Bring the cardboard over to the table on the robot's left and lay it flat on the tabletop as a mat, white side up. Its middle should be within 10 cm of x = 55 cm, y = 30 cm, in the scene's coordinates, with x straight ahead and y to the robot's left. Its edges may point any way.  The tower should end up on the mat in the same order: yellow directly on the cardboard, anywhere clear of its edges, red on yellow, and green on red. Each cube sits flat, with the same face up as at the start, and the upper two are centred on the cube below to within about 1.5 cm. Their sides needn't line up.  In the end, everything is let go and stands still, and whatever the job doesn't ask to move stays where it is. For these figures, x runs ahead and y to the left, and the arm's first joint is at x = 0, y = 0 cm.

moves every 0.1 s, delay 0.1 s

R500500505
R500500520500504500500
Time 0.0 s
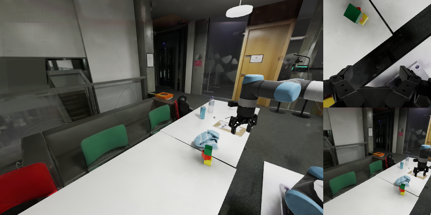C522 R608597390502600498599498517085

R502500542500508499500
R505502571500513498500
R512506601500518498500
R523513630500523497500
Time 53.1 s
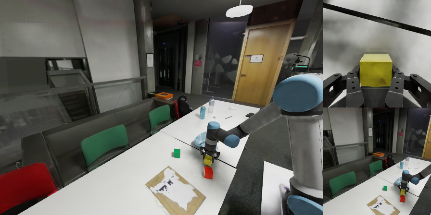C522 R584675420500600500587500452047

R500485501
R500489501
R500493501
R500495501
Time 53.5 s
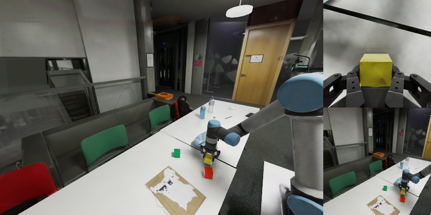C522 R584672420500600499587499452047

R500496502
R499497502
R499498501
hold
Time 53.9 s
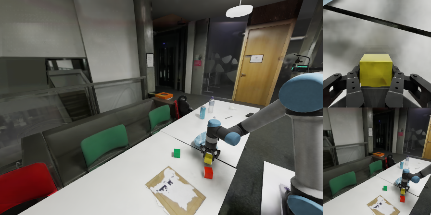C522 R584671420500600500588500452047

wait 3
R492501498
R469500493500497500490
R436499483500493500490
R399499467500488500490
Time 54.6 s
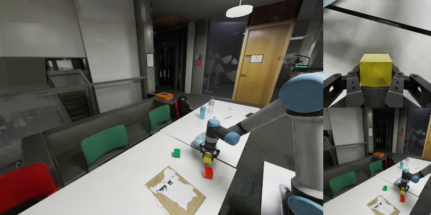C522 R582671420500600500588500452047

R367500445500484500490
R388501449500486500490
R375502429499485500490
R409502442499489499490
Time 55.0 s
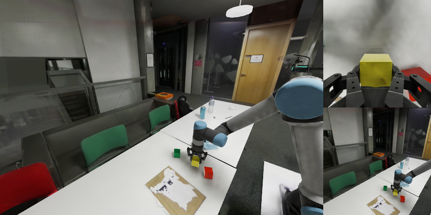C522 R556670411500600500592501462047

R399503423499487499490
R396504408499486499490
R417504422500489499490
R423505418500489500490
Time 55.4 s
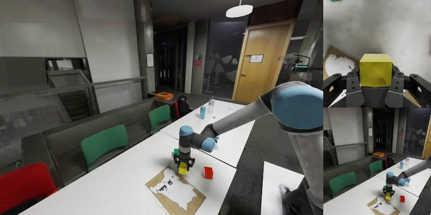C522 R531670394500600500596500472047

R442505432500492500490
R460505451500494500490
R476505468499496499490
R488504482
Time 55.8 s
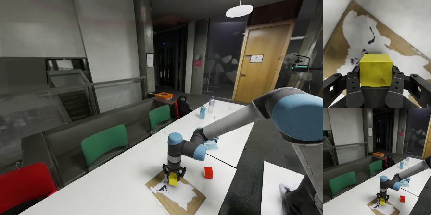C522 R516670378499600500598501479047

R495504490
R498504494
R499504496
R500504498
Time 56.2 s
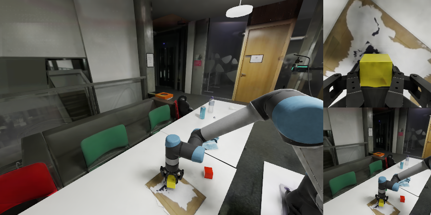C522 R514670375500600500598500480047

R500503499
hold
hold
hold
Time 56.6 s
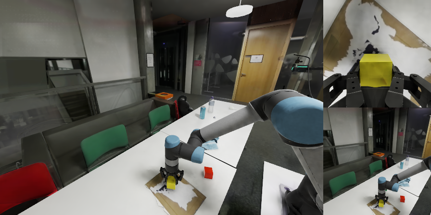C522 R513671374501600499598499481047

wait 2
R500504501
R500509501
R500513501
R501513500
R501511500
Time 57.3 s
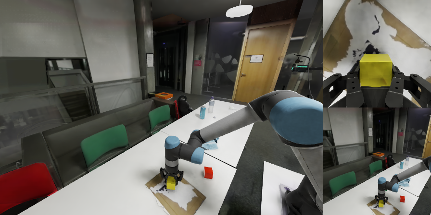C522 R513672374500600499598500481047

R501508500
R501505500
R501504500
R501502500500500500539
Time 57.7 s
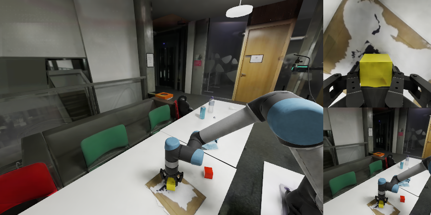C522 R513674374500600500598500481047

R501501500500500500539
R501495500500500500539
R501488500500500500539
R501482500500500500531
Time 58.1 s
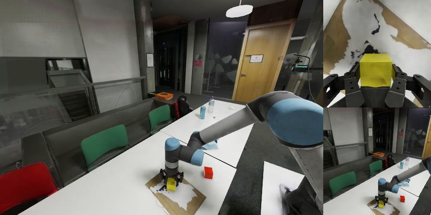C522 R513675374500600499598499481061

R500476501501500500517
R499473501
R499472501
R498477501
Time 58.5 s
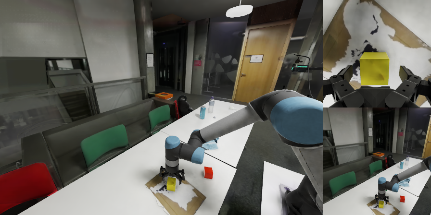C522 R514671374501600499598499481085

R498483501
R498488501
R498491501
R498492501
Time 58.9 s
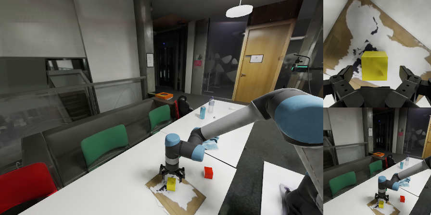C522 R514668374501600500598499481085

R498493501
R498494500
R498495500
R499497500
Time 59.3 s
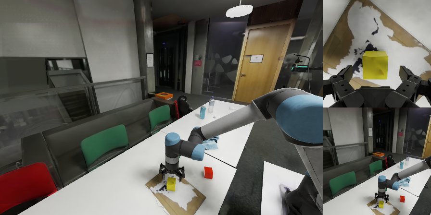C522 R514667374501600500598499481085

hold
hold
hold
hold
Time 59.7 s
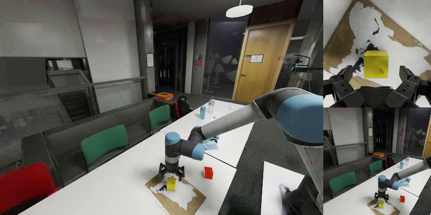C522 R513666374500600500598500481085

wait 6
R508501505
R530500520
R562499538
R598497553
R628498558
R608498545
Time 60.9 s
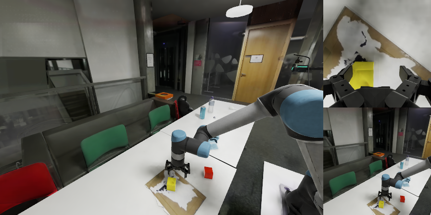C522 R526666382501600500598499481085

R619500537
R620502526
R617504517
R598504509
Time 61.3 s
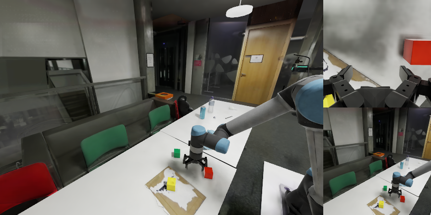C522 R555666392501600500598499481085

R568503503
R541502500
R521501500
R510500500
